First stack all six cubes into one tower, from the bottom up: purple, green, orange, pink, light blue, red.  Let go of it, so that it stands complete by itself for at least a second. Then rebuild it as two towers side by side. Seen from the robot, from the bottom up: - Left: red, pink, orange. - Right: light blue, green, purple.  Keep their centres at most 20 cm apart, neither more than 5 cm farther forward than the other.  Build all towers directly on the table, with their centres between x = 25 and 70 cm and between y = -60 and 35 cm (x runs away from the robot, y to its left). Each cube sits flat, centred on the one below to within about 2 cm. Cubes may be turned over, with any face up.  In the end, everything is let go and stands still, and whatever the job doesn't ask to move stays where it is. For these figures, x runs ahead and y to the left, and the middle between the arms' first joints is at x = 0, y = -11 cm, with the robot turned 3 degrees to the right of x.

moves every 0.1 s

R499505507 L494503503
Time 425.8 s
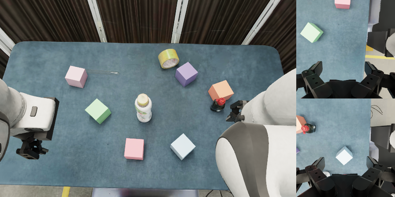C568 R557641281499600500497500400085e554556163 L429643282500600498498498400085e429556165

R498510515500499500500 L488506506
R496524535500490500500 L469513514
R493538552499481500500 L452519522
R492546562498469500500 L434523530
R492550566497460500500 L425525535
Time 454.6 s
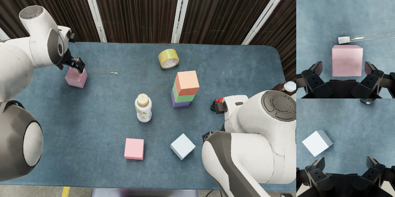C568 R561673285500600499599500512085e556550183 L415696366501600500598499479085e430577263

R506500500 L499499507
R505500500 L499499505
R503500500 L499500504
L499501504
L498502503
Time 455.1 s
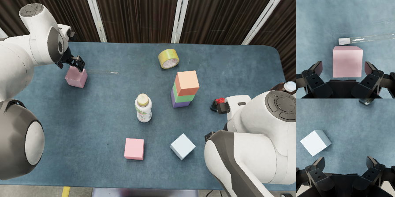C568 R562673285500600500599500513085e555550183 L415695368500600500598500479085e430577263

L499502502
hold
hold
hold
hold
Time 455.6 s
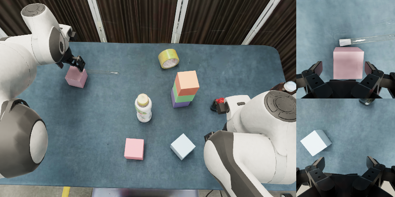C568 R562673285500600500599500513085e555550183 L415696368499600500598501479085e431578264

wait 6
L502499497
L505499495
L507506496500501499500
L508512497
L506522499
L504530502
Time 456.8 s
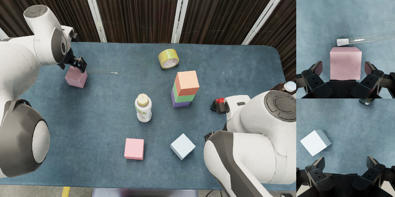C568 R562673285500600500599500513085e555550183 L416698367500600498598500479085e431579265

L503531504
L502529507
L502522509503502500500
L502515509504502500500
L502509509504502500460
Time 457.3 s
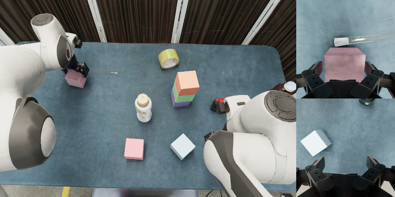C568 R562673285500600500599500513085e555550183 L417707366500600497598500479083e432583267

L502505509504502499460
L501495508503501499460
L501486508503502499460
L495476505503502499460
L489466499502501499460
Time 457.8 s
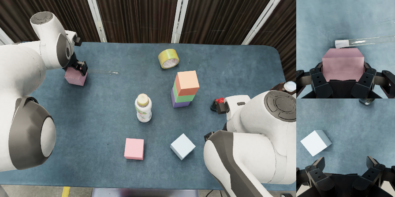C568 R562673285500600500599500513085e555550183 L417704369500600499598500479066e432582267

L501459490501501499460
L515456482
L541453474
L561452468
L575451466500499501490
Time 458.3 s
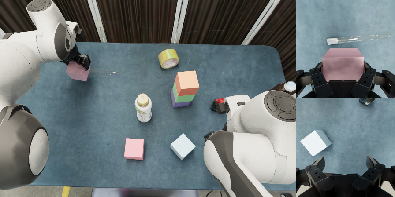C568 R562673285500600500599500513085e555550183 L428689366502600500598498479066e434574260

L578451465500498502490
L576452466500495502490
L573453467500494502490
L570455469500492502490
L569456471501491502490
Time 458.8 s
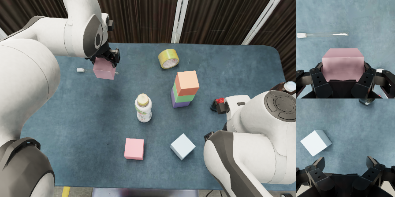C568 R562673285500600500599500513085e555550183 L460671358502600499599498487066e443565248

L570457473501489502490
L571458475501489502490
L572459477501489502490
L573459480501489503490
L574461482501489503490
